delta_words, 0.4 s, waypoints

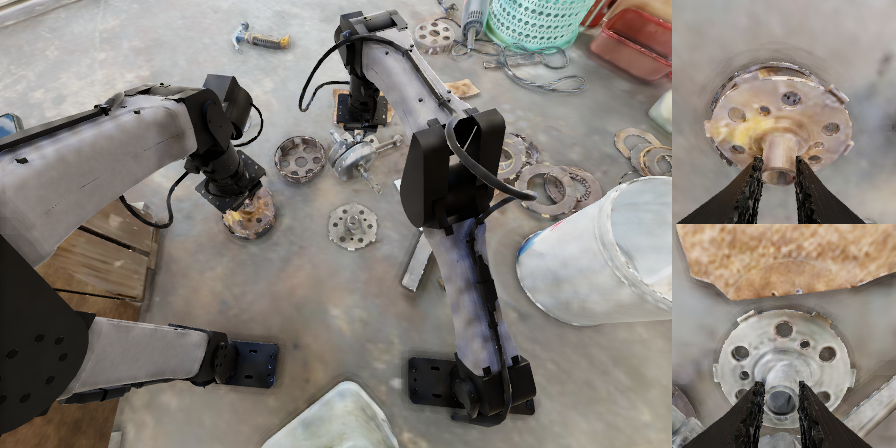R 36 509 439, -3 99 15, 100 4 -7, 23. L -198 475 251, -11 99 8, 63 1 78, 23. Camera 554, -3 92 38, 100 3 0

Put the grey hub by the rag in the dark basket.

R right 1 down 5 near 4 tipnear 1 close 23 L down 13 near 9 tipnear 1 close 23
